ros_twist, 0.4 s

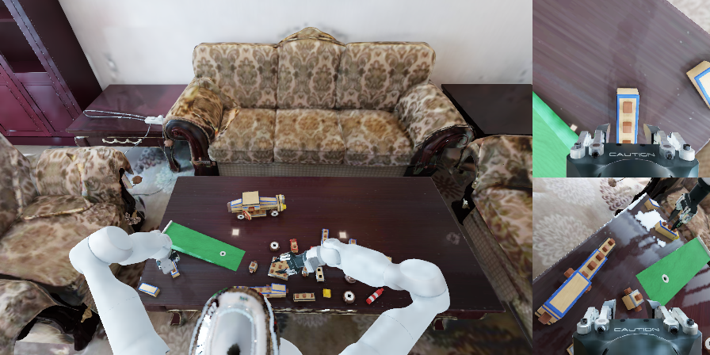R 483 -50 128, 11 77 -63, 69 40 61, 43. L 521 449 51, 22 14 -97, -55 84 0, 48. Camera -81 -59 1262, 70 4 -71, 3 -100 -3

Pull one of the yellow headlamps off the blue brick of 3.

right_twist: {linear: {x: 0.000, y: 0.000, z: 0.000}, angular: {x: 0.00, y: 0.00, z: 0.00}}
right_gripper: {position: 0.044}
left_twist: {linear: {x: 0.011, y: 0.008, z: -0.046}, angular: {x: 0.00, y: 0.00, z: 0.00}}
left_gripper: {position: 0.050}
